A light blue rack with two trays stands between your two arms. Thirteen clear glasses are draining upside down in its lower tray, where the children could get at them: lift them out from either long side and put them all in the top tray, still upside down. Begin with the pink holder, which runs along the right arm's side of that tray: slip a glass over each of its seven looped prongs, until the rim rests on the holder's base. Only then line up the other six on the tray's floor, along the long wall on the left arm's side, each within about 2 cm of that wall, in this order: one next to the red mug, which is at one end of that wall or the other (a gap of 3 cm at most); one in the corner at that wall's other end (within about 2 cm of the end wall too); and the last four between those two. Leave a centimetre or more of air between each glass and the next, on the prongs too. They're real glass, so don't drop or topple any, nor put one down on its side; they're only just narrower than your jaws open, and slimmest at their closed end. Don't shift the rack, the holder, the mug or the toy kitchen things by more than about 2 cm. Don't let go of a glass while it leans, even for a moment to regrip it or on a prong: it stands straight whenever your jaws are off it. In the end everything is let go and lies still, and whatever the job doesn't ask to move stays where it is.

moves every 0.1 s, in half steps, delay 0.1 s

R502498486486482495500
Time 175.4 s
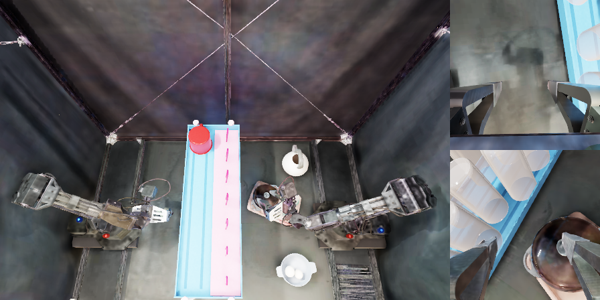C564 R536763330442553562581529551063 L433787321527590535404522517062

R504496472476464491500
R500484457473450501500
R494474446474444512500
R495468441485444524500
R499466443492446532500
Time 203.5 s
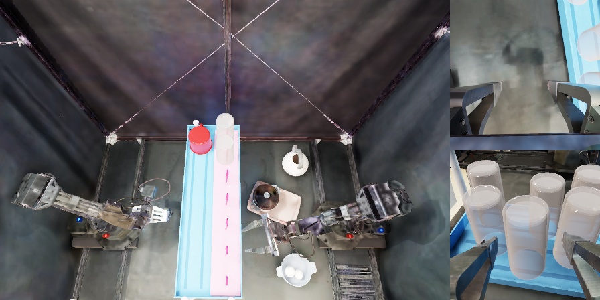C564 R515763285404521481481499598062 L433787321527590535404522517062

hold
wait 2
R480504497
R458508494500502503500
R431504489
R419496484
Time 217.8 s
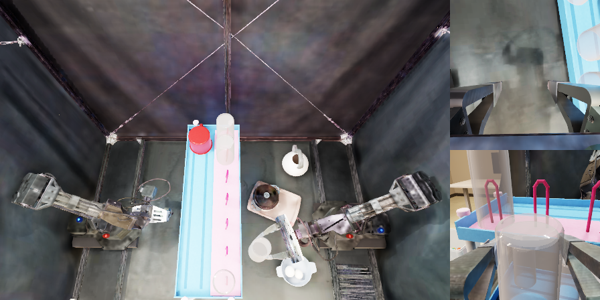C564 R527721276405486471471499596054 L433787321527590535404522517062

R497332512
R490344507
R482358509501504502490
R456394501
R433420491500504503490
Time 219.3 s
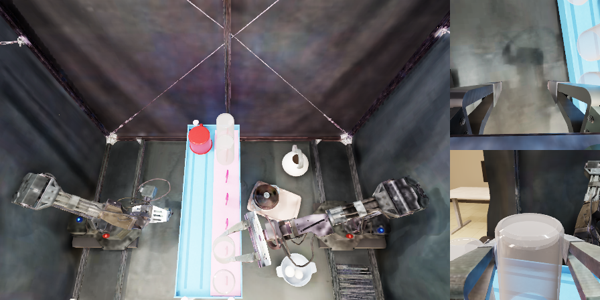C564 R498700273404486476475499597054 L433787321527590535404522517062

R499532498
R499518498
R499508498
R499506498
R499506498
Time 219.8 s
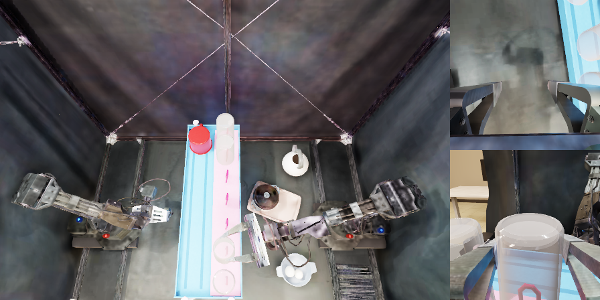C564 R497706273404486476476499597054 L433787321527590535404522517062

R499506498
R499504498
R500504497
hold
hold
hold
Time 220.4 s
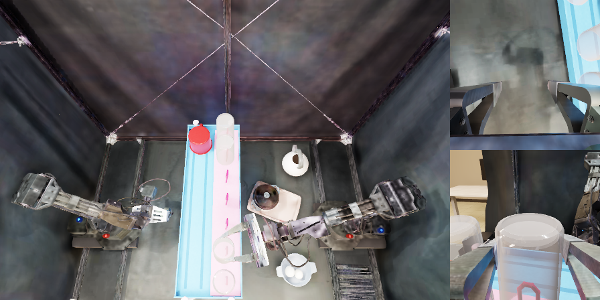C564 R497706273404486476476498597054 L433787321527590535404522517062

hold
hold
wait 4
R499508506
R501516512500502500490
R501518512
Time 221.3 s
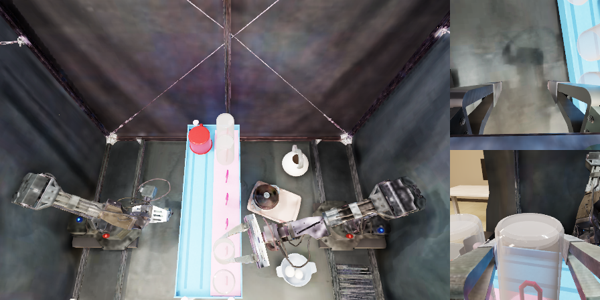C564 R498708273404486475475498597054 L433787321527590535404522517062

R499516508
R497512510
R499508508
R499508508
R499508508
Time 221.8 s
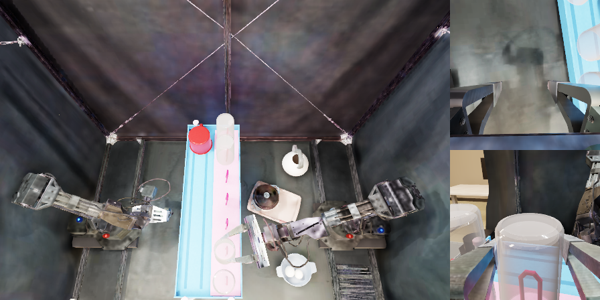C564 R498710273404486475475498597054 L433787321527590535404522517062

R496506508
R496502508
R496502508
R499502508
R499502508
R498502507
R498502507
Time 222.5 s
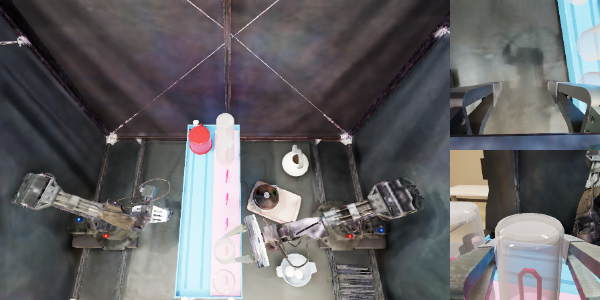C564 R498710273404486476476498597054 L433787321527590535404522517062

R498502504
R500504503
hold
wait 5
R498502501499500498514
R498502501499500498509
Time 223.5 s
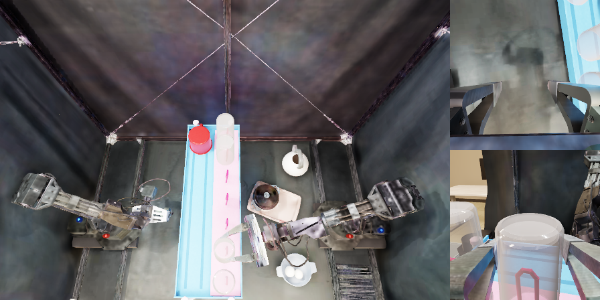C564 R498710274404486476476498597055 L433787321527590535404522517062

R500500500500500500507
R502498496
R502478496
R501456494
R509438498
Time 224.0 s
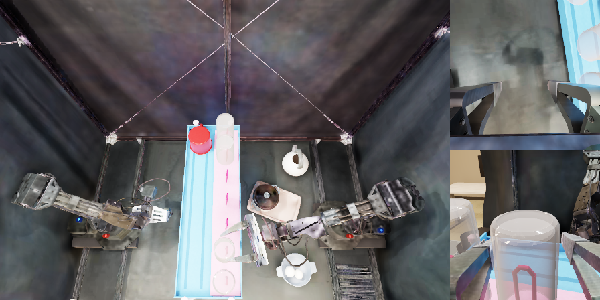C564 R497711274404488476476498597062 L433787321527590535404522517062

R521424501498500504500
R554442509500500503500
R584460514498498501500
R601492523500500497500
R604514531504500495500
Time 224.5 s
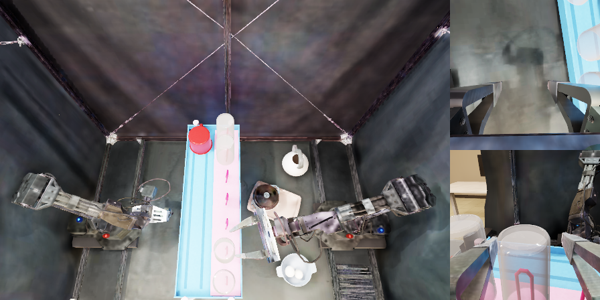C564 R507704277403489477477499597062 L433787321527590535404522517062

R578544536502504493500
R551570544502508493500
R523606556501514492500
R511626564501518492500
R502642569503520490500
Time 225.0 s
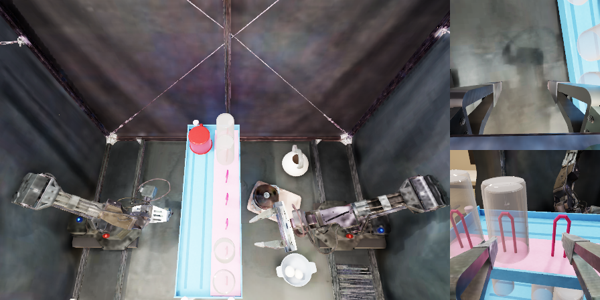C564 R520718287402495483483499599062 L433787321527590535404522517062

R501648570501522489500
R486648561501518489500
R472646552501516492500
R454624532501510494500
R442602517
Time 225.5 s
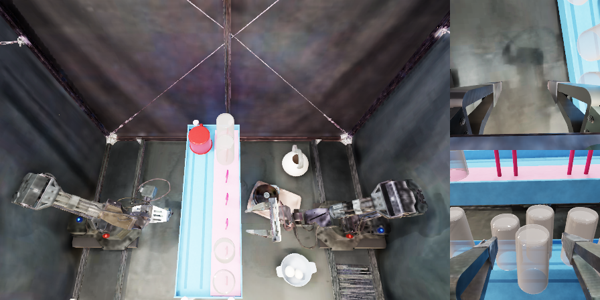C564 R515754302400504499499499600062 L433787321527590535404522517062

R445564504
R453536498
R472512493
R486498495
R494494495
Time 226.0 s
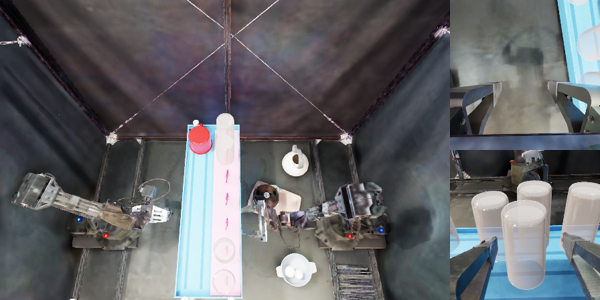C564 R508764303400506500500498600062 L433787321527590535404522517062

R494492495
R494492495
R494490495
R498494497
R498496497
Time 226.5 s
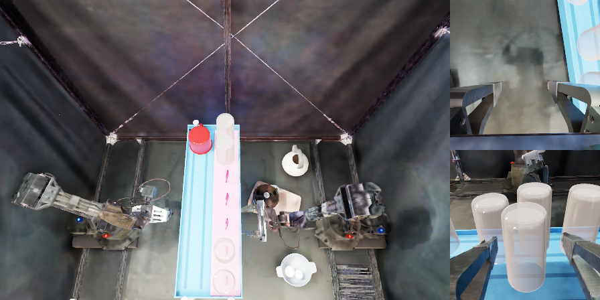C564 R507764303400505500500499600062 L433787321527590535404522517062

R498496497
hold
hold
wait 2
R481506495
R461510489500496503500
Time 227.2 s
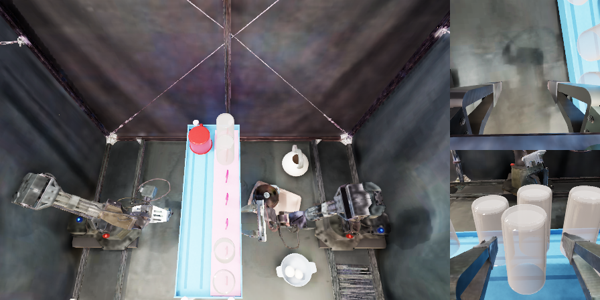C564 R507763303400504500500499600062 L433787321527590535404522517062

R440514488
R428510492
R434510495
R442510499
R464518500
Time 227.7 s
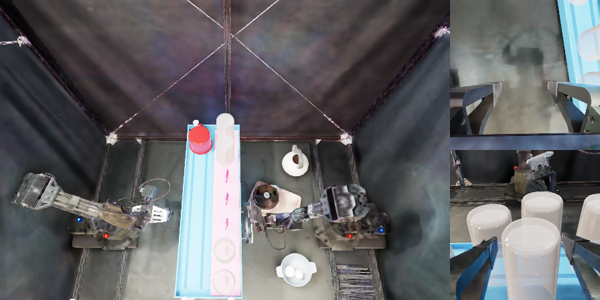C564 R494765302400503498498499600062 L433787321527590535404522517062

R481526502
R492520503
R497508502
R498498504500502500479
R500498503500502500479
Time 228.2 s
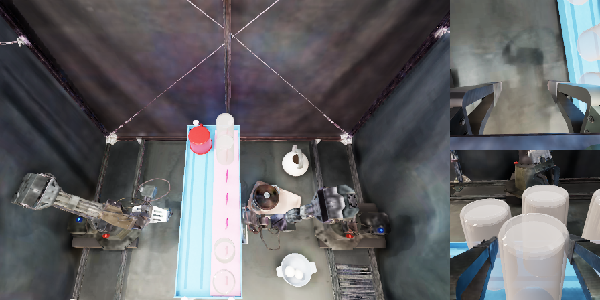C564 R490769302400503498498499600059 L433787321527590535404522517062

R500498500500500500486
R500498503500500500486
R503480500500500500486
R506462501
R513440500
R520422503
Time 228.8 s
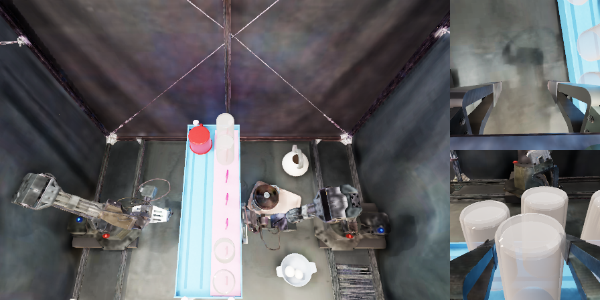C564 R490767302400505498498499600055 L433787321527590535404522517062

R553434500
R581452501
R618464503
R644468503
R637464501
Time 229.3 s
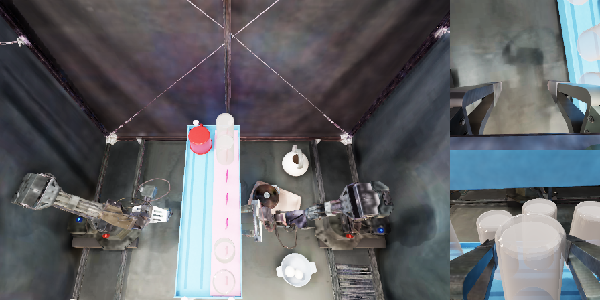C564 R509756302400504498498499600055 L433787321527590535404522517062

R618462500
R578442496502498499490
R551422494
R527390492
R510362487502496499490
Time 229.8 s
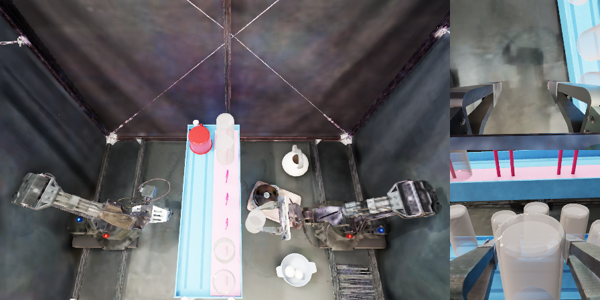C564 R526743302400504498498499600055 L433787321527590535404522517062

R497336487
R496330488501496502490
R496328485
R496328485500496503490
R489338486
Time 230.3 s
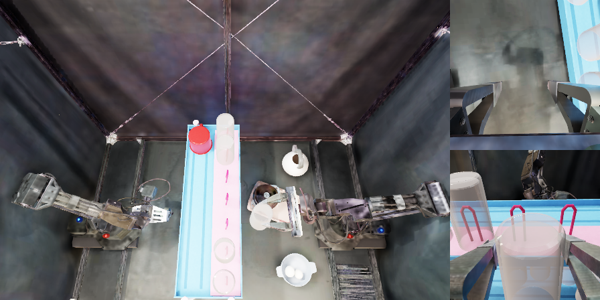C564 R527706299400505495495499600056 L433787321527590535404522517062

R485350487501496502490
R459386486
R433418485
R399454484
R375474485
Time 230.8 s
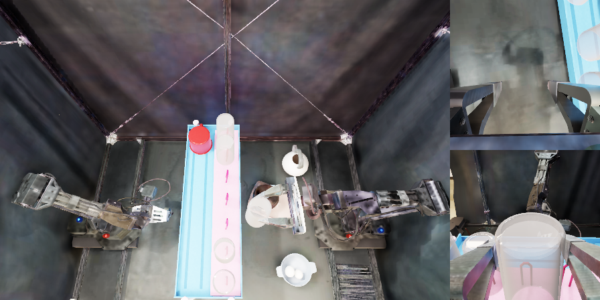C564 R517684297400505493493499600056 L433787321527590535404522517062

R383494486
R400504488
R436530491
R462554494
R484578495
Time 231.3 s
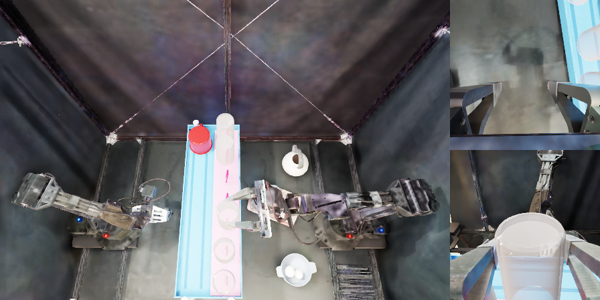C564 R499687295400505493493499600056 L433787321527590535404522517062

R492600496
R496584498
R496564498
R498534497
R498518497
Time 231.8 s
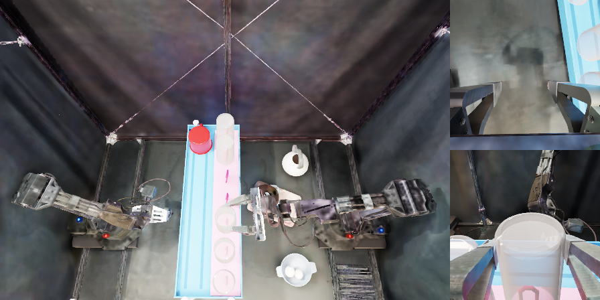C564 R498703295400504493493499600056 L433787321527590535404522517062

R498508497
R498506497
R498506497
R498506497
R498504497
hold
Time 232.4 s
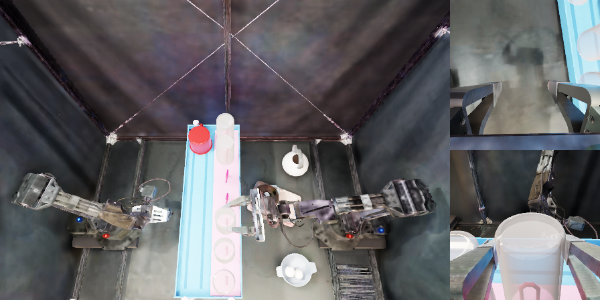C564 R498704295400504493493499600056 L433787321527590535404522517062

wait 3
R496508498498498501490
R494516495
R496520498
R498514501
R500510500
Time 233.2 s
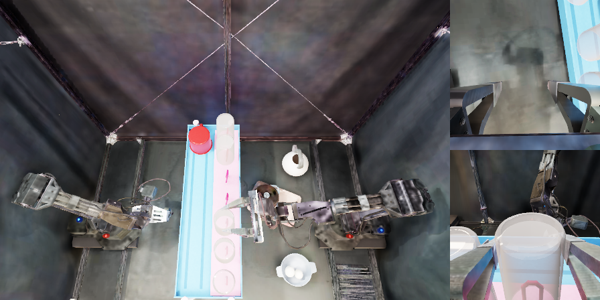C564 R497707294400504492492499600056 L433787321527590535404522517062

R498508501
R500510500
R501510502
R501506502
hold
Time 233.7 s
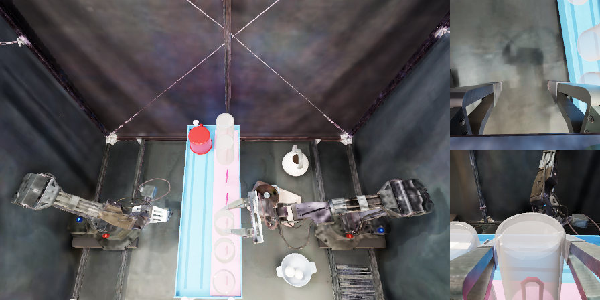C564 R497708294400503492492499600056 L433787321527590535404522517062

R501504502
R501504502
R501504502
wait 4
R498504501
R498504501
hold
R500502503502500499514
R500502503502500499508
R500502500502500499506
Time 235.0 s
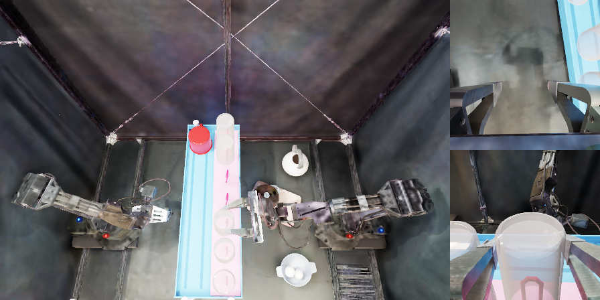C564 R497708294400504492492499600059 L433787321527590535404522517062

hold
R498478501
R500460503
R505442504
R512428503500500507500
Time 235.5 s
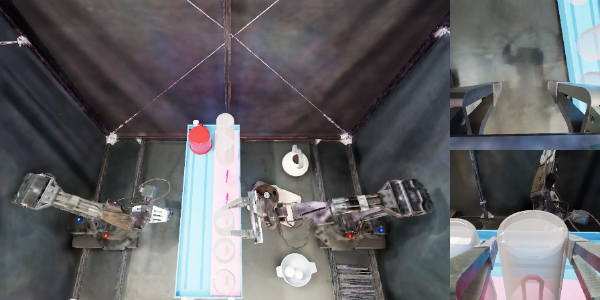C564 R497707294401507492491499600062 L433787321527590535404522517062

R542442506500500507500
R566462507499500506500
R597484514501502504500
R616504520
R604520537501508502500
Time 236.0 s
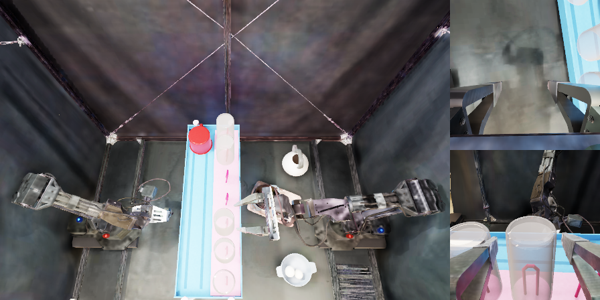C564 R512701295400504492492499600062 L433787321527590535404522517062

R582534551500514500500
R548558579500522500500
R525574599500530500500
R509586617500536500500
R504590623498538501500
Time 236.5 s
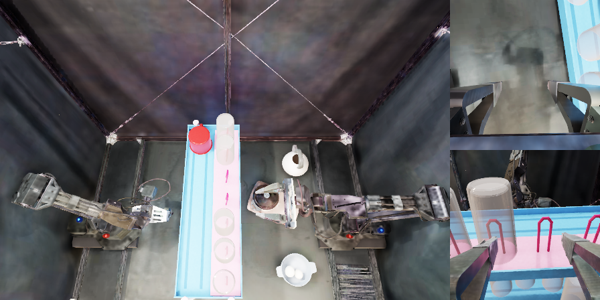C564 R524713313400503509509498600062 L433787321527590535404522517062

R502596627497538500500
R502596627500538500500
R502598627500538500500
R503598626500538500500
R502598627499536498500
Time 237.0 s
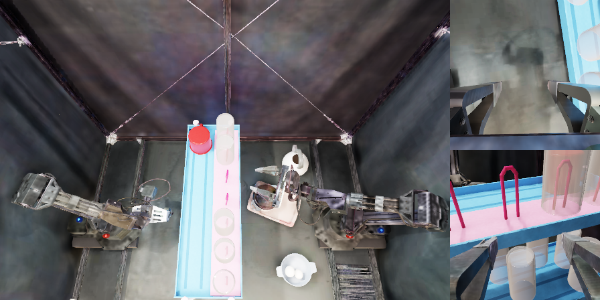C564 R523732338406503535535499594062 L433787321527590535404522517062

R498598625499534498500
R483600616500530500500
R467594606501526502500
R454578585502518503500
R449566569502512503500
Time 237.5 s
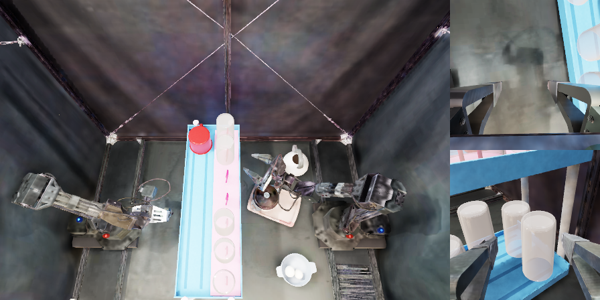C564 R520755363417505555555499583062 L433787321527590535404522517062

R458544547502508503500
R467526533502506503500
R481506517
R489496509
R494490505
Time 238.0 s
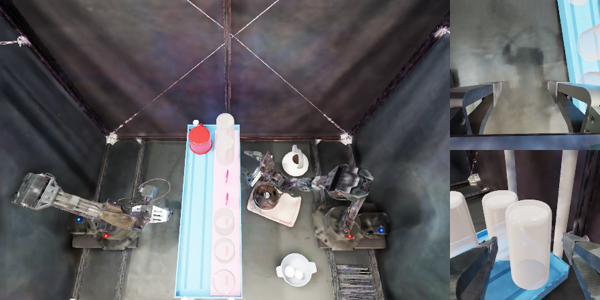C564 R513764371420505559559500580062 L433787321527590535404522517062

R495490504
R497490502
R498494501
R498494501
R500496503
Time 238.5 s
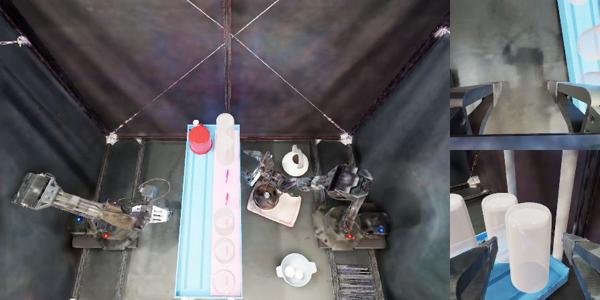C564 R513764372420504560560499580062 L433787321527590535404522517062

hold
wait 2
R484504512
R471512525
R456516538
R450516546499502498500
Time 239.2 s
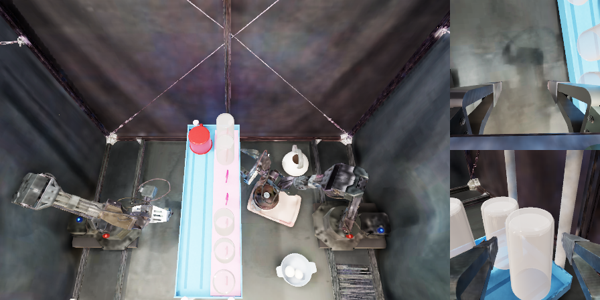C564 R509764374420503559559499580062 L433787321527590535404522517062

R450512543
R455512537
R474522525
R490532513500502497500
R496522505
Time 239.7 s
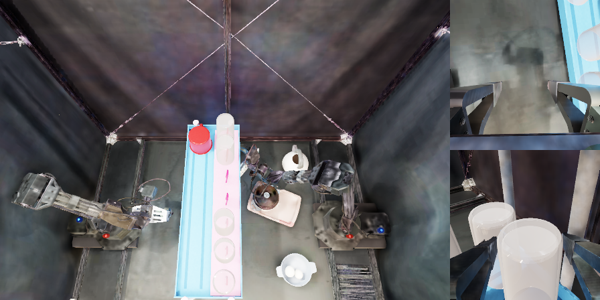C564 R500768381420504560560499580062 L433787321527590535404522517062

R500508503
R500500503500500500479
R500498500500500500479
R500500500500500500485
R500500500500500500485
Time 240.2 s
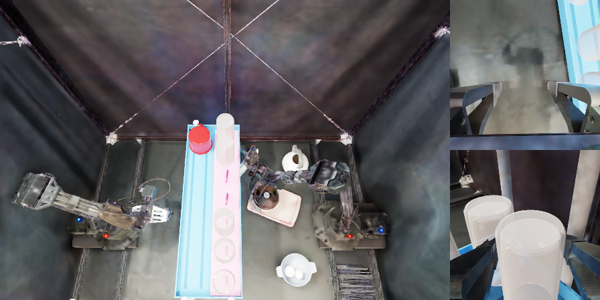C564 R500770382420504560560498580056 L433787321527590535404522517062

R501478502500500500485
R502456499
R506432495
R513410490
R540420467502496506490
R565436447502494503490
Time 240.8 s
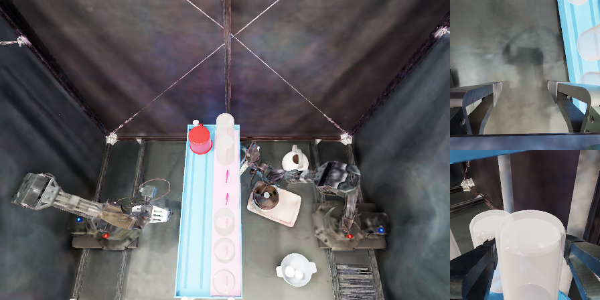C564 R501762381420506560560498580056 L433787321527590535404522517062

R594446425502494503490
R614446412501492504490
R603438411501490504490
R585436417500490503490
R553418424500486500490
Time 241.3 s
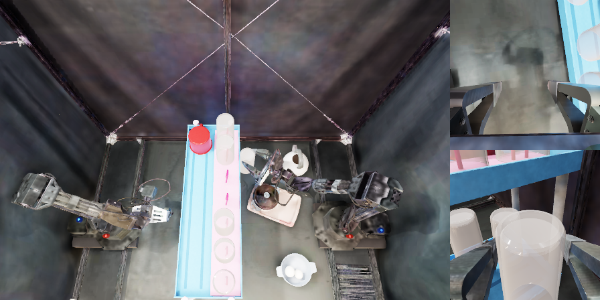C564 R521750366418504557557498582056 L433787321527590535404522517062

R527398427500482500490
R511376426500480500490
R503364425500480500490
R497346427500480503490
R495342428500480503490
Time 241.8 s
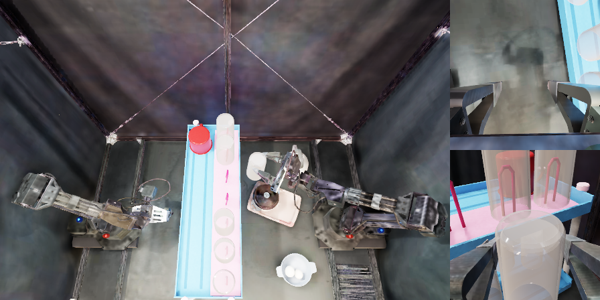C564 R527725350411505546546498589056 L433787321527590535404522517062

R494342429500480503490
R494344429501480502490
R488358439498482501490
R483372448500482503490
R456404468500486503490
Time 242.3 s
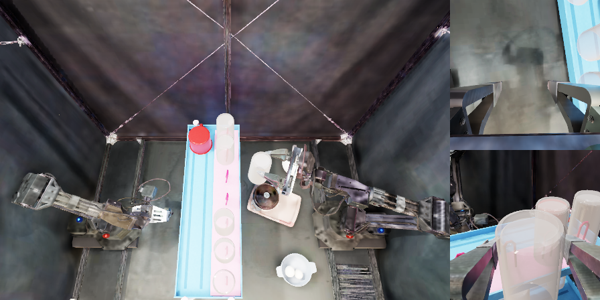C564 R526694336406504533532498595056 L433787321527590535404522517062

R431430485498490501490
R396464506
R377482521
R387498524
R403506521
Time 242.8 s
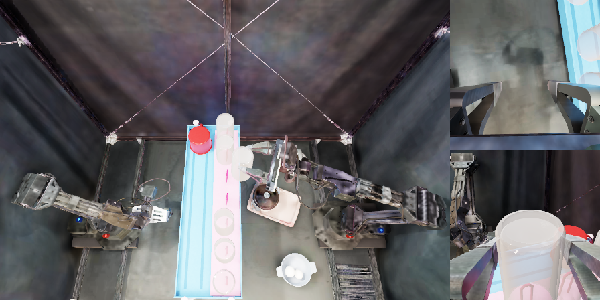C564 R509683336404505528528498596056 L433787321527590535404522517062

R437532510
R461556502
R480582497
R489602496
R495586496
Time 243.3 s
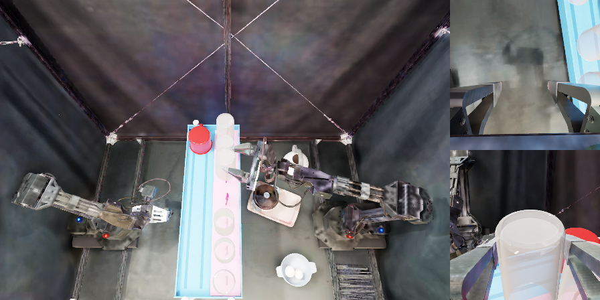C564 R498694339404504528528499596056 L433787321527590535404522517062

R498564494
R496536495
R496520495
R496510495
R496508495
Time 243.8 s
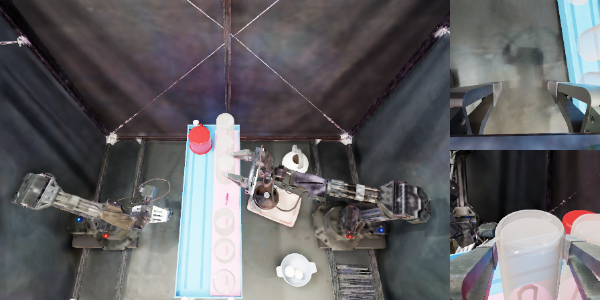C564 R498703339404504528528498596056 L433787321527590535404522517062

R496508495
R496508495
R496506495
R499504498
hold
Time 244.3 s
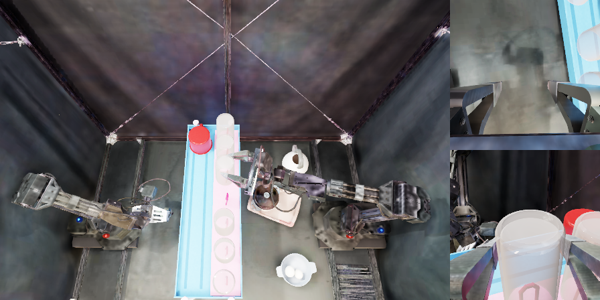C564 R498704338404504528528498596056 L433787321527590535404522517062

hold
hold
hold
R500510500
R502520499
R500522500
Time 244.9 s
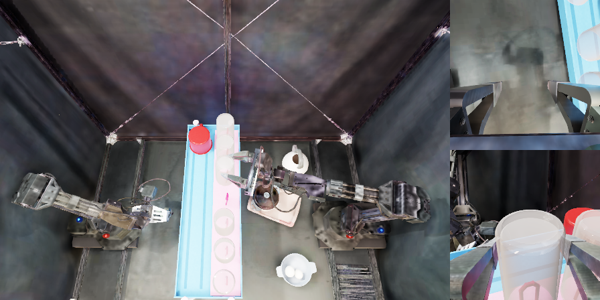C564 R498706338404504528527499596056 L433787321527590535404522517062

R499516498
R499512498
R500510500
R500508500
R500504500
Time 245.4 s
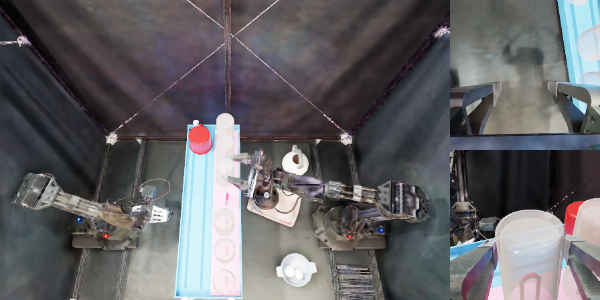C564 R498709338404504527527499596056 L433787321527590535404522517062

hold
hold
R500502500500500500514
R500502500500500500507
R500502500500500500506
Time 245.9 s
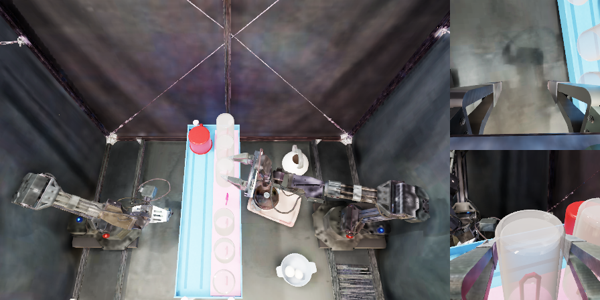C564 R498708338404503528527499596059 L433787321527590535404522517062

R500504500
R500484500
R500464500
R509446498
R519430495
